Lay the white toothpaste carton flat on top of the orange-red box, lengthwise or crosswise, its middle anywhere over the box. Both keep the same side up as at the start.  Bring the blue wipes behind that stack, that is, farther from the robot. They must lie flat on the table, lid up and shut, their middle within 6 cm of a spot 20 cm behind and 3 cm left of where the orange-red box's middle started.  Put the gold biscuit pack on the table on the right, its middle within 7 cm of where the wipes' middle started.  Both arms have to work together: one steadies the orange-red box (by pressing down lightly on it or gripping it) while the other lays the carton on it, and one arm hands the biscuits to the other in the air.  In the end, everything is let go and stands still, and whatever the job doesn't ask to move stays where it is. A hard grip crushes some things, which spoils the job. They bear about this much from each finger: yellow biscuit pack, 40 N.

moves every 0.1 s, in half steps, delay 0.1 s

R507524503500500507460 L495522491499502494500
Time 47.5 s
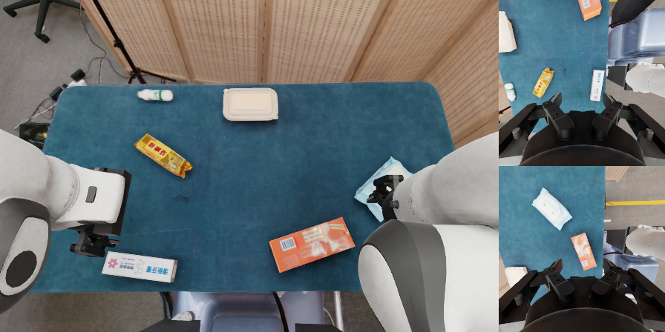C569 R563634274499600501497501400085e560551154 L440632277501600503496503400085e434551156

R512548504500500516460 L491544485497502488500
R524598509500498531460 L480588467496504474500
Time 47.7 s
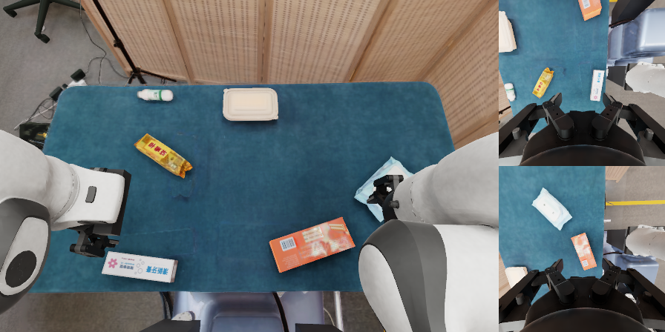C569 R563635274499600502497502400077e560550154 L440633277502600502496503400085e434551156

R532642511499496545460 L476628456496506463500
R541676513497496553460 L471658445496508455500
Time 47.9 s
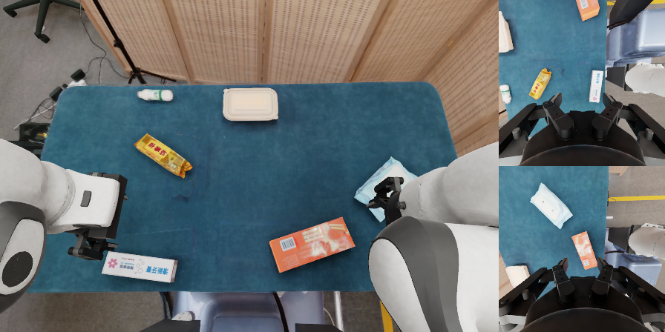C569 R565640275491600503497502400057e562550157 L438638275507600501495501400085e432551157

R543692514496496559460 L472672438496508451500
R535688516494496555460 L473676437496510451500
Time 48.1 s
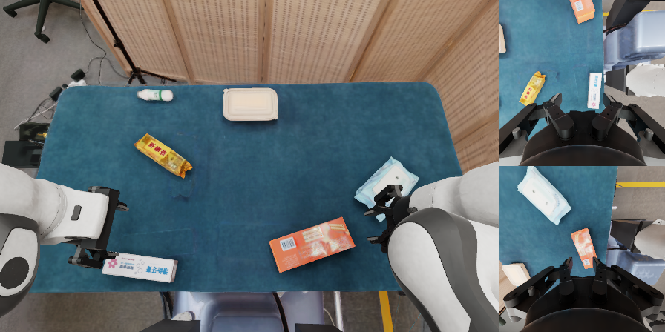C569 R568652275477597503498503400038e565547163 L435649271518598499494500400085e430551157

R533682520493496551467 L473676439496508451500
R520660521495496534476 L474666446495508454500
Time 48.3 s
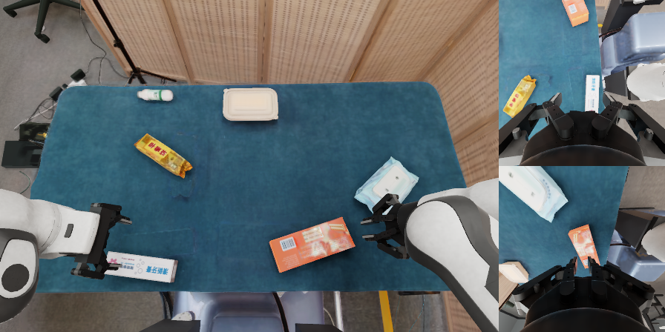C569 R570664275461592503498502400019e569545175 L432661266530595498491500400085e427550161

R510640524495496519486 L477658453494508459500
R500612523496496505500 L478638464493506474500
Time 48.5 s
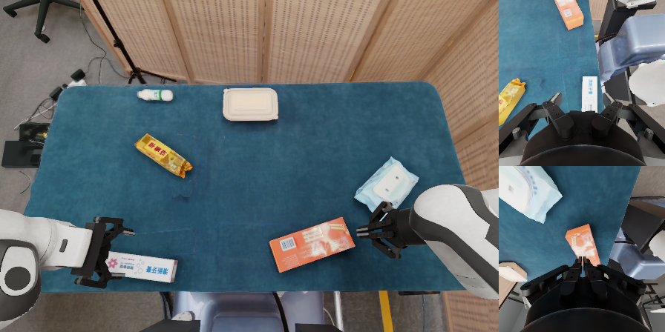C569 R571675275451587502498502400003e571543189 L430672262543590497490501401085e424548168

R491588520 L477624474496504489500
R490564515 L480600482495504499500
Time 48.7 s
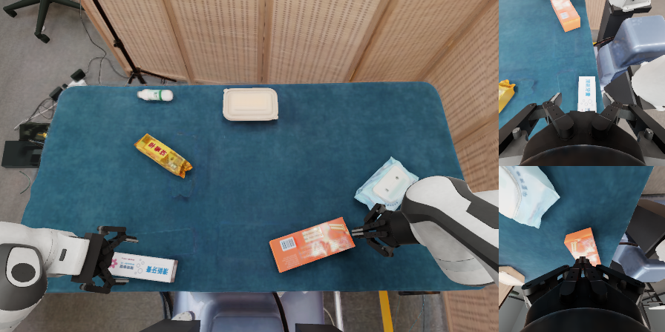C569 R571683276449586501499501400001e570544200 L429682259550586496489502401085e421545178

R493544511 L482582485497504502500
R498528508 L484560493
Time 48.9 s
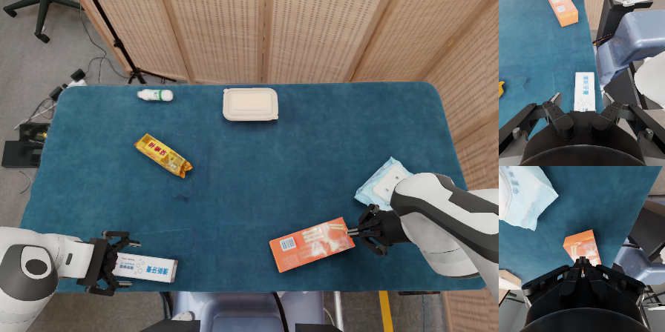C569 R570687277450587500499500400001e568544206 L429689257551586495489501401085e421544188

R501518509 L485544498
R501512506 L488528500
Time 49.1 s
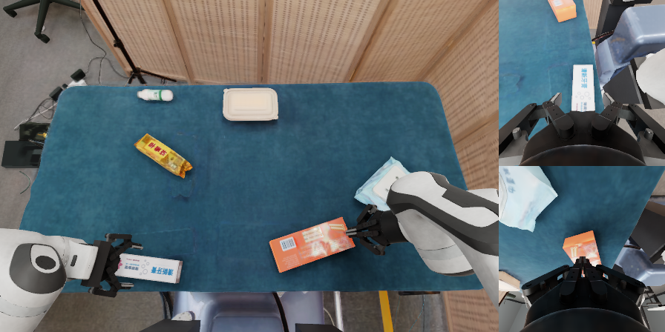C569 R570689277450587500500500400001e568545208 L428693256551586494488500401085e422544195

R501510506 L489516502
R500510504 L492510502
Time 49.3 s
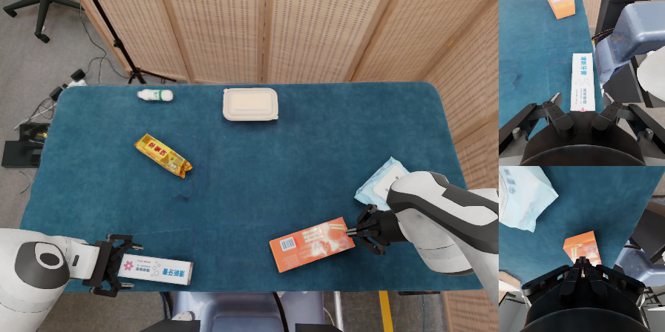C569 R570689277450587500500500400001e568545208 L427694256550586493488499401085e422544198

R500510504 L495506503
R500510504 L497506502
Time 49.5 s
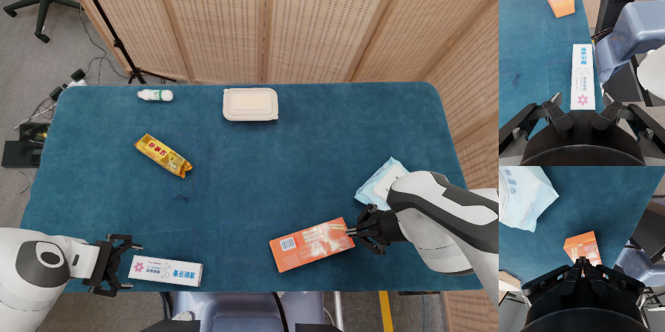C569 R570689278450587500500500400001e568545208 L427695256550586493487499401085e422544199

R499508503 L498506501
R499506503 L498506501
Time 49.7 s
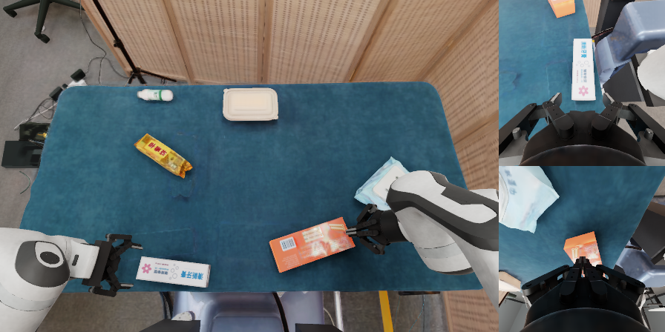C569 R570690278450587500500500400001e567545209 L427695256550586493487500401085e422544199

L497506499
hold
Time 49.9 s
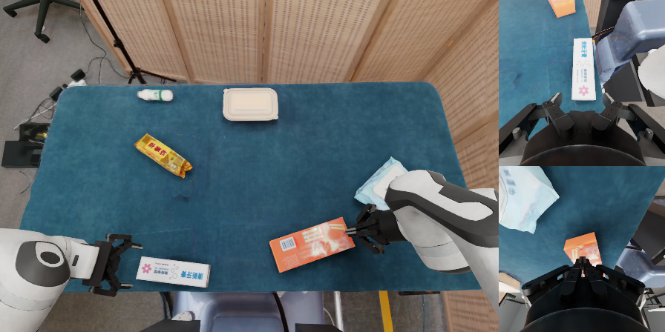C569 R570690278450587500500500400001e567545210 L427695256550586494488500401085e422544200

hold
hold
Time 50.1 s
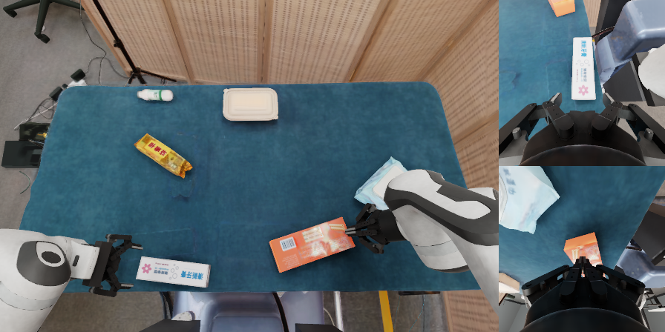C569 R570691278451587500500500400001e567545211 L426696256550586494487500401085e423544200

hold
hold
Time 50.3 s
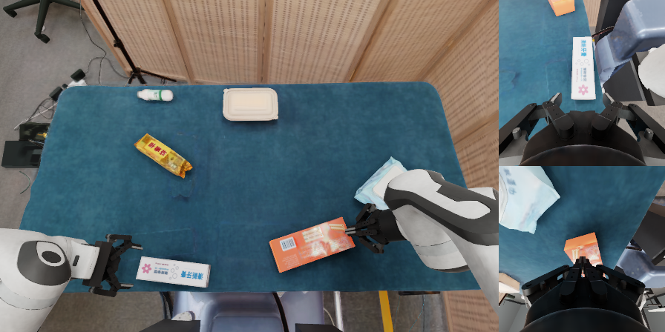C569 R570691278451587500500500400001e567545211 L426696256550587494487500401085e423544201

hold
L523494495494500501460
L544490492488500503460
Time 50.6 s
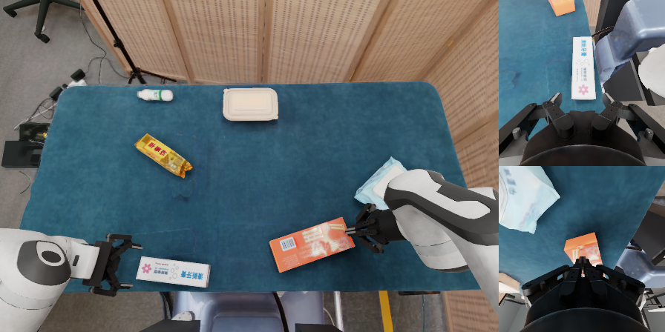C569 R570691278451587500500500400001e567545211 L426696256550587494487500401083e423544201

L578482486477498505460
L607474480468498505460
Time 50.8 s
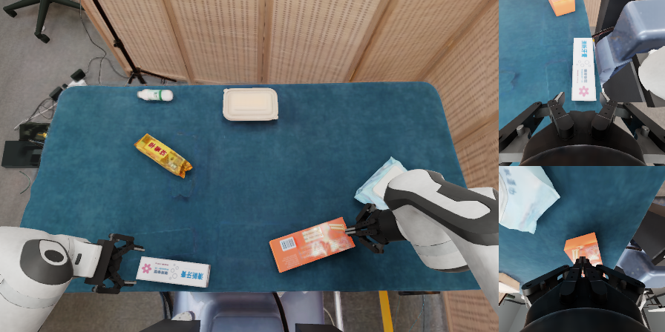C569 R570691278451587500500500400001e567545211 L429696257549587491488496401065e424544201

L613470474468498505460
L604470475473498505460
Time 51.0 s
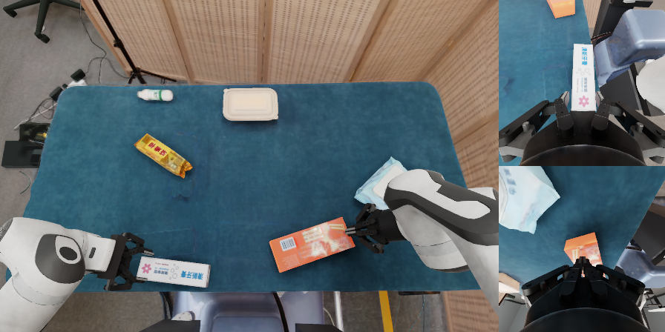C569 R570691278451587500500500400001e567545211 L436695256548587485488490401051e425544201

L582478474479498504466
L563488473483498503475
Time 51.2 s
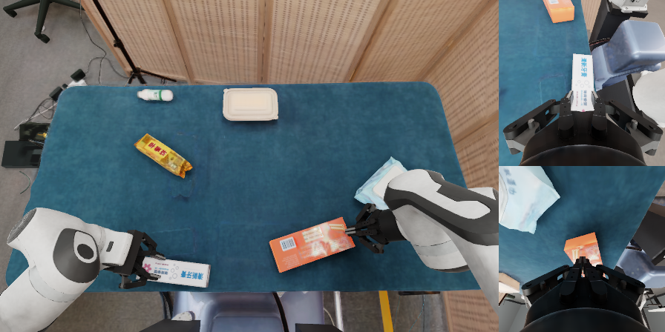C569 R570691278451587500500500400001e567545211 L443694255547586480488483402034e426543200

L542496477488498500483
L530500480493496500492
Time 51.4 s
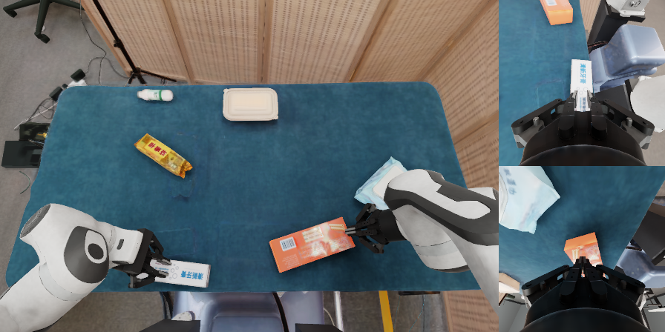C569 R570691278451587500500500400001e567545211 L447693255545586477488480403017e427543201

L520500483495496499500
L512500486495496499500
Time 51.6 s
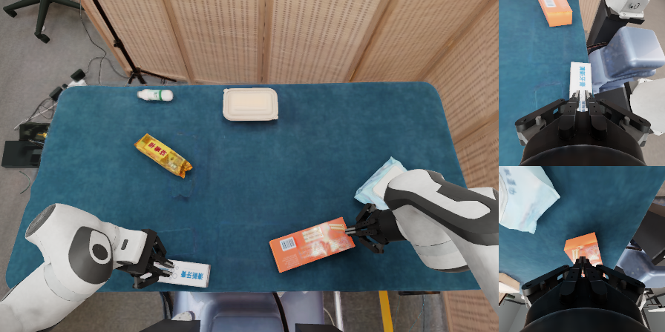C569 R570691278451587500500500400001e567545211 L449693254546586476488480403013e427543201

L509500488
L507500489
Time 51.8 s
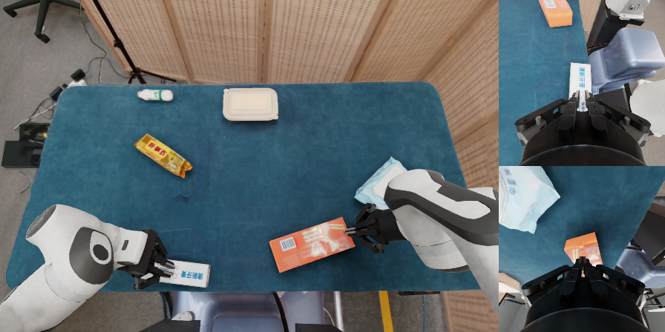C569 R570690278451587500500500400001e567545210 L449693254546585476488479403013e427543201

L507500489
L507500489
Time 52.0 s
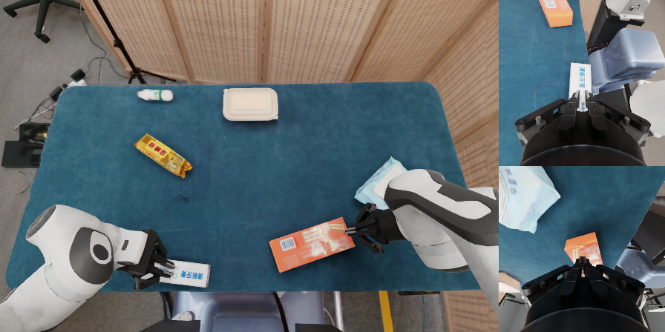C569 R570690278451587500500500400001e567545210 L449694254547585476489479403013e427543201

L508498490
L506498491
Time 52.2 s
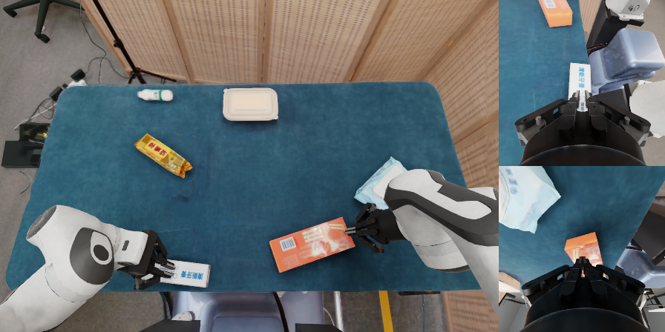C569 R570690278451587500500500400001e567545210 L450694253546585476489479403013e427543201

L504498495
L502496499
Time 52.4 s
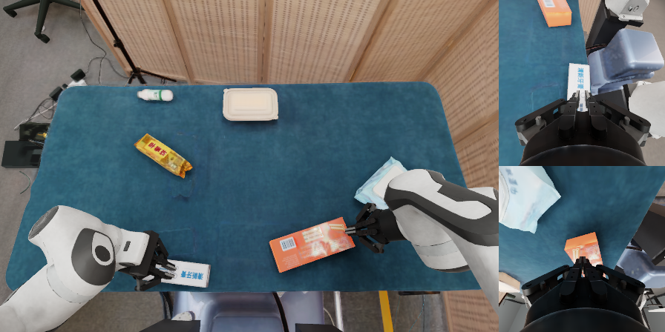C569 R570690278451587500500500400001e567545210 L450694252546585475489478403013e427543201

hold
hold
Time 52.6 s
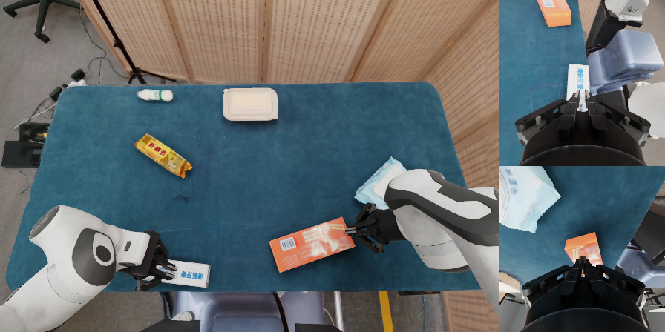C569 R570690278451587500500500400001e567545210 L450694252546585475489477403013e427543201

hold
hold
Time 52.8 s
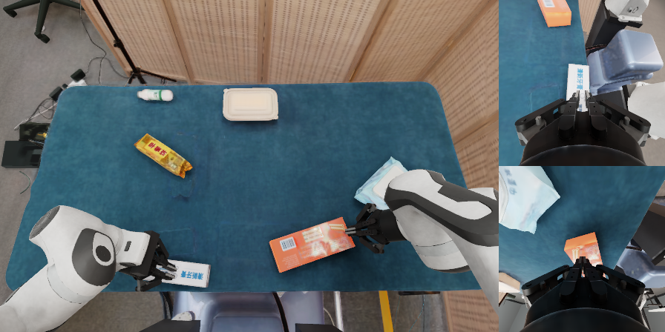C569 R570690278450587500500500400001e567545210 L450694252546585475489477403013e427543201

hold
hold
